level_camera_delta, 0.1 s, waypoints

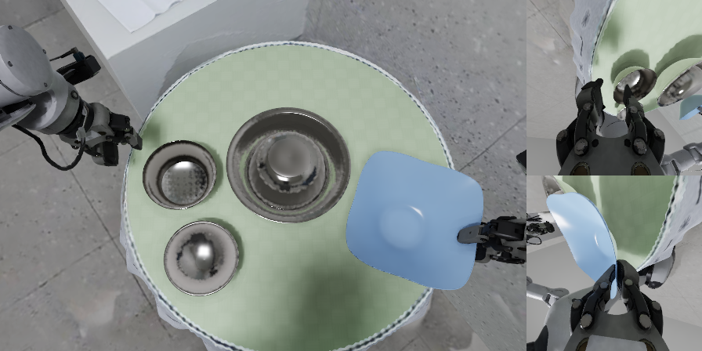R 299 606 124, -64 74 22, 69 68 -25, 1. L -227 623 281, 30 95 7, 93 -31 21, 32. Camera 715, 0 94 34, 100 0 0

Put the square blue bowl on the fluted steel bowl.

R454469528501501500499 L501497489500503500500
